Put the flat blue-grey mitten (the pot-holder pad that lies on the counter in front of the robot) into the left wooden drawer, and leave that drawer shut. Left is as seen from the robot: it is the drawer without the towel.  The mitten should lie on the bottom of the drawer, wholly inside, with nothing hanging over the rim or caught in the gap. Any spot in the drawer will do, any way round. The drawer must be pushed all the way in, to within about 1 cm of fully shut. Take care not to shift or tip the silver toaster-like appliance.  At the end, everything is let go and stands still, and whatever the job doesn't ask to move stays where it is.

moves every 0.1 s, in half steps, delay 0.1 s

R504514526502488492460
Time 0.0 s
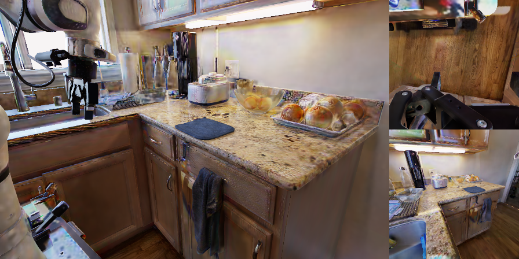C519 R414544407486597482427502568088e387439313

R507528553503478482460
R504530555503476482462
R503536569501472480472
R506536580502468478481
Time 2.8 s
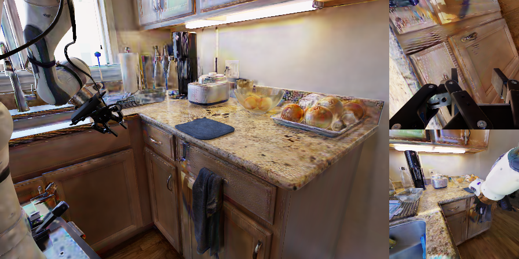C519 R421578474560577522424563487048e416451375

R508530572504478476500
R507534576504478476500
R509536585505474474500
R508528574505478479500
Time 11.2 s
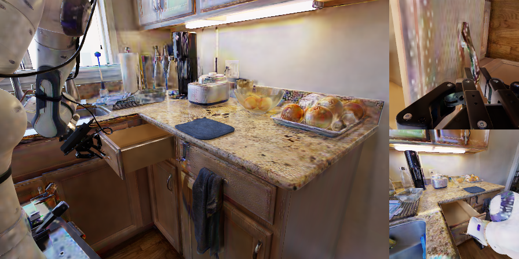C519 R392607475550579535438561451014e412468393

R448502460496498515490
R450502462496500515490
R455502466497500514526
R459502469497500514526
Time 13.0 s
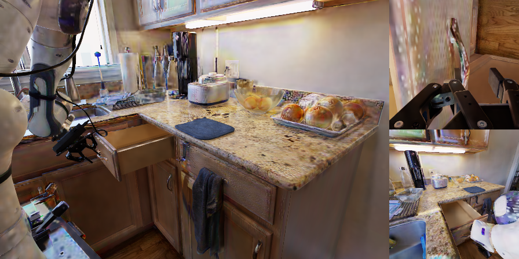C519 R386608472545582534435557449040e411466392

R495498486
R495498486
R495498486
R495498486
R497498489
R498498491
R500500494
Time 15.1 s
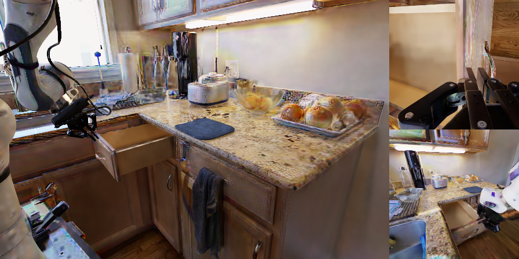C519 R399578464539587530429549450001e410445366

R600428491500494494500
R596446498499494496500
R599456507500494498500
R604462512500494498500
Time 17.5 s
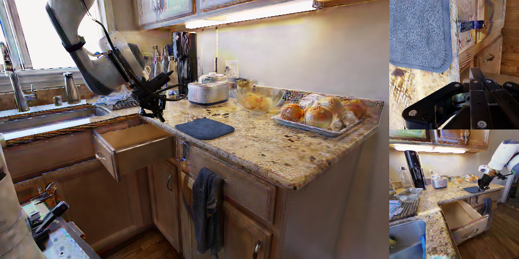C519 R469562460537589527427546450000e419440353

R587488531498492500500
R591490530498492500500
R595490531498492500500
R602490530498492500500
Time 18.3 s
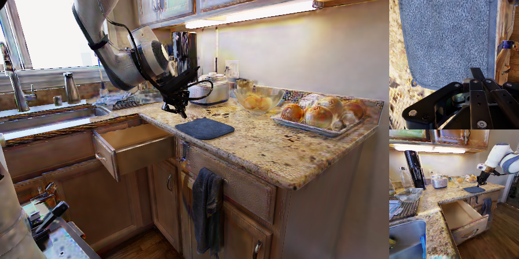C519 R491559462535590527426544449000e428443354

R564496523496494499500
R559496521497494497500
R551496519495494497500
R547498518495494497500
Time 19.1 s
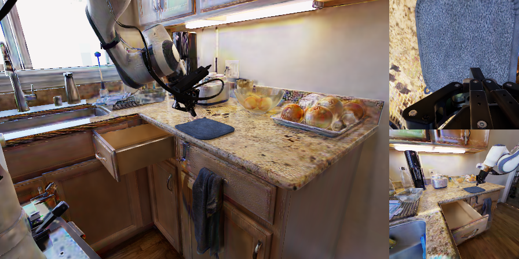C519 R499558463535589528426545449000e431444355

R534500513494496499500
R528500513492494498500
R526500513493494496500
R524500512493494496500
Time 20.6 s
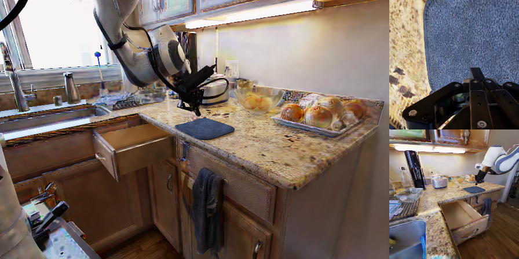C519 R502559465535590526427544447000e434446357

R504496499
R504496499
R502498499
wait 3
R502498499
R502498499
R502498499
hold
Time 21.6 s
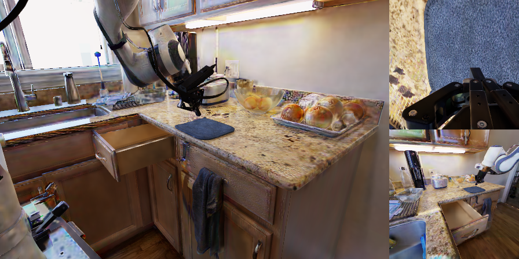C519 R503559465535590526428544447000e434446357

hold
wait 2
R505514503
R512532509
R517548515
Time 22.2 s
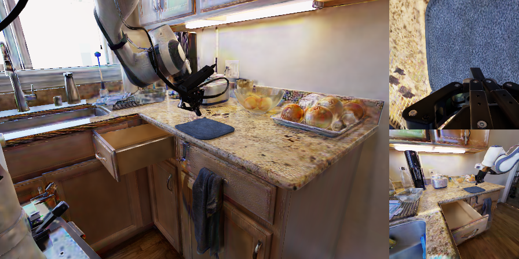C519 R503559465536590526429544445000e435447358

R519560521
R513562522503502503500
R507558520505502503500
R501550519507502504500
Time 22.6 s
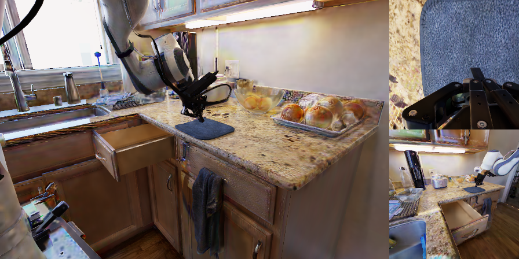C519 R506568465536590523429543444000e439450361

R499542518509504504500
R498536516510504502500
R498532516510504502500
R495542511507504504500
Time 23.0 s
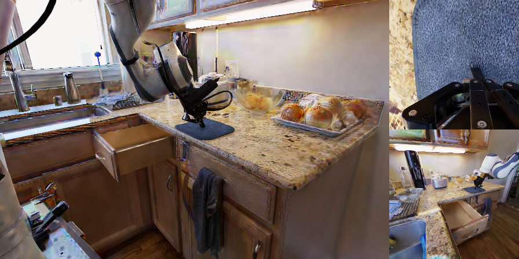C519 R507571466537590524430544444000e441452363

R491554510507502506500
R483554502507502506500
R474548495507502506500
R464544487504502507500
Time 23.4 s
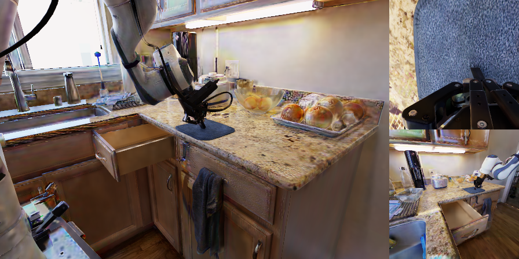C519 R507573466539589525430546445000e441453364

R452544477504502509500
R443544471504504509500
R435544463501504511500
R427544456501504511500
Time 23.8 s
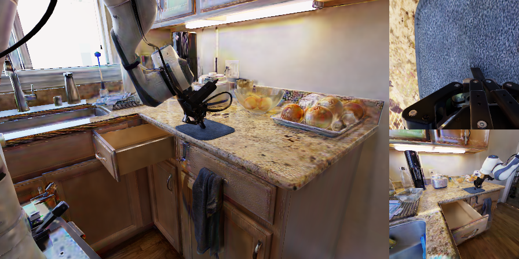C519 R506573466539588527431548446000e440452364

R422544451499502512500
R421544447499502512500
R422544443499502512500
R428544444499504510500
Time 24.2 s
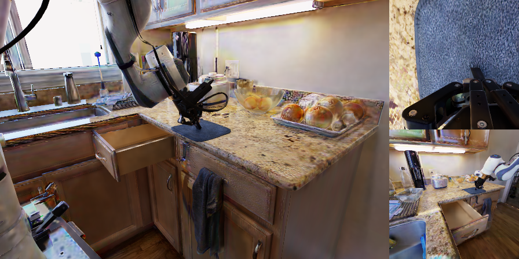C519 R501573464539588527431547445000e438450363

R432544445499504510500
R438544451499504512500
R444544454499504512500
R450516460499504512500
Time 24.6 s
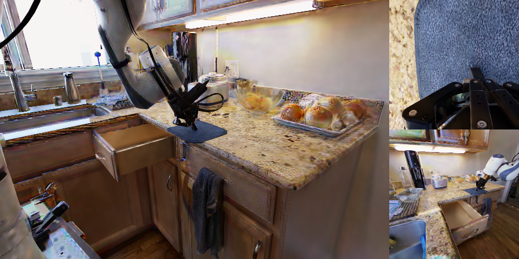C519 R498573461539588527431548445000e435448361

R456488464499504512500
R456466464502504509500
R460446463503502505500
R456446445508500492540
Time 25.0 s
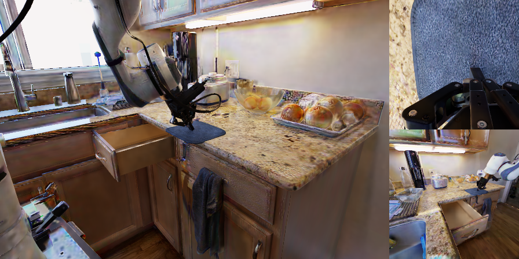C519 R494570460537589527429546446000e432446359

R452454430514498485540
R447470424517500482540
R448484431518500488540
R446490438518502492540
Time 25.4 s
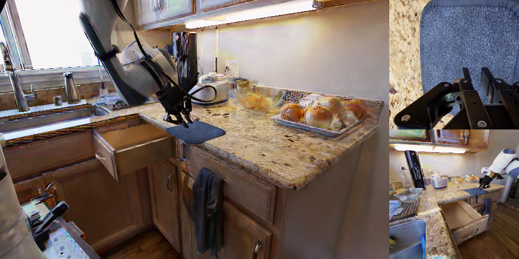C519 R491565452546583532437556447028e427442354

R446492447518502492540
R452494461515502498540
R454494463515502498534
R458494464513502497526
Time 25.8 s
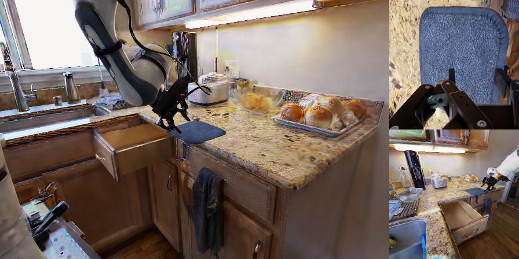C519 R487564447551577539441564450067e423440351

R460496463511502497518
R464496462509502496509
R464496464509502496500
R463496466509504498500
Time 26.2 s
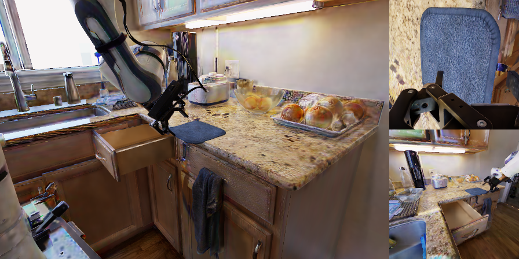C519 R485564444554573542445568452081e420439349

R463496466509504498500
R465498468507502498500
R468500471506502500500
R471500476
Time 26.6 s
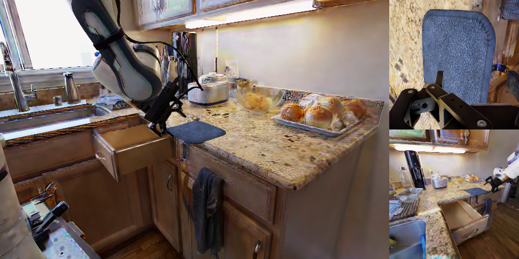C519 R484563442556571544446571454081e419438348

R473502478
R474502481
R474502481
R474504481
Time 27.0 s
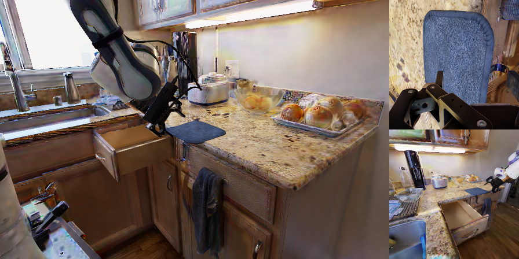C519 R484563442556570544446571455081e418438347

R474504481
R474504481
R475504483
R475502483
R479502484
R483500485
R485502486
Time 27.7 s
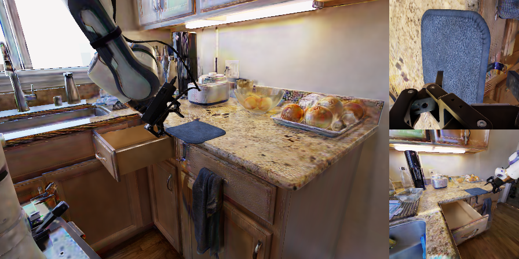C519 R483563441556570544446571455081e417438346

R485502488
R487502488
R487502488
R487502488
R487502488
R487502488
R488500489
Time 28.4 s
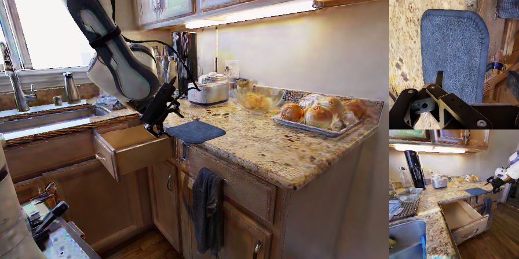C519 R481564441555570544445571456081e417438346

R492500492
R498498493
R501500496
R503500497
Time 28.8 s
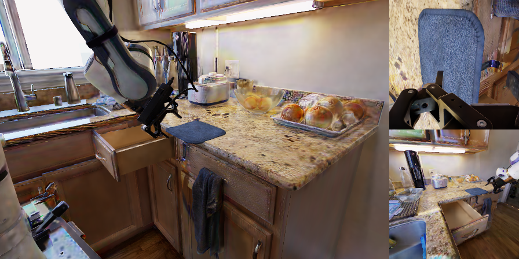C519 R480563440555570545445571456081e416438345

R503500497
R503502497
R517518506
R533536517500502500500
R544552528500504502500
R552568540
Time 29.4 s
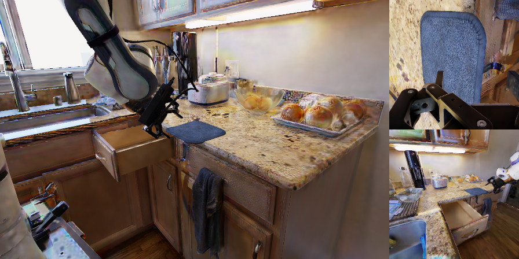C519 R483564440557569545446572457080e418438347

R553572545497502505500
R550572546497502505500
R543564542499500506500
R536556538
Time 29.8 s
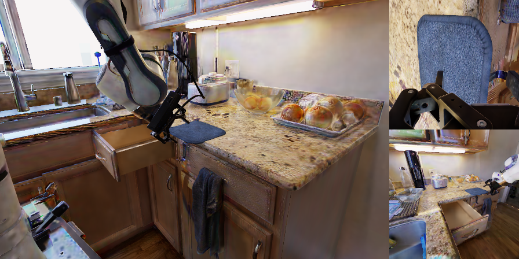C519 R489572445558569543446572457080e425442354

R527546530
R523536524
R518530519499500504460
R514524516499500504460
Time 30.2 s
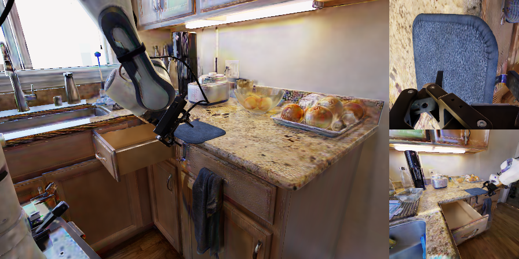C519 R491575447557569544445572457078e428444357

R511522513499500504460
R509520513499500504460
R508520510497500503460
R508520510497500503460
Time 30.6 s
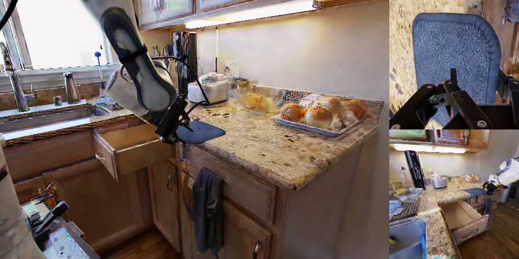C519 R492575447557569544445572458041e429444358

R508520508497500503460
R508520508497500503468
R498498501497500503474
R488478491497500505474
